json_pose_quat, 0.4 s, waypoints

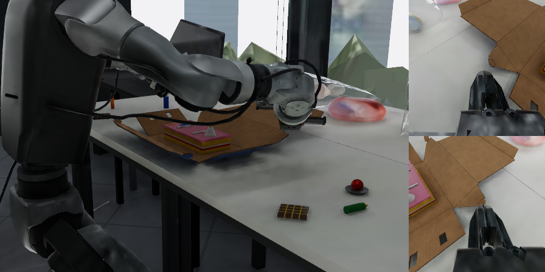R 373 -174 65, 50 66 -56, 80 -60 0, 0. L 386 182 47, 57 -60 -56, -72 -69 0, 0. Camera -313 -909 326, 54 80 -27, 83 -56 0
{"right": {"position": [0.373, -0.174, 0.065], "rotation": [0.208, -0.791, -0.396, -0.418], "gripper": 0.000}, "left": {"position": [0.386, 0.182, 0.047], "rotation": [0.182, 0.813, -0.348, 0.431], "gripper": 0.000}}

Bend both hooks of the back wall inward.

{"right": {"position": [0.377, -0.186, 0.051], "rotation": [0.202, -0.801, -0.368, -0.426]}, "left": {"rotation": [0.183, 0.812, -0.348, 0.430]}}
